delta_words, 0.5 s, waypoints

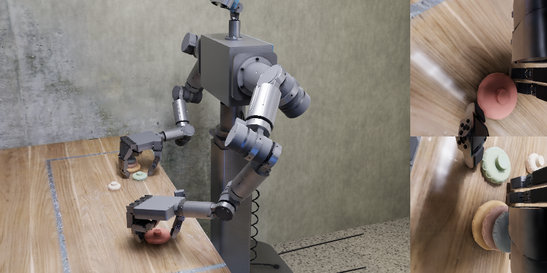R -279 857 1917, -1 99 -14, 98 -2 -21, 77, tips -105 -34 154, -147 -115 152, -123 -134 153, -51 -80 42, -35 -101 41. L -149 852 1390, 8 100 -2, -97 7 -25, 75, tips -106 39 152, -146 129 144, -115 140 147, -47 84 40, -29 104 39. Base. Head 0 60. Camera 878, 0 34 94, 100 0 0

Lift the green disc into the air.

R right 0 tipaway 0 close 22t500496498i508508497m516516497r500500499l500500500 L right 0 tipaway 0 open 23t500495502i489513502m482521498r500500500l500500500 E500500
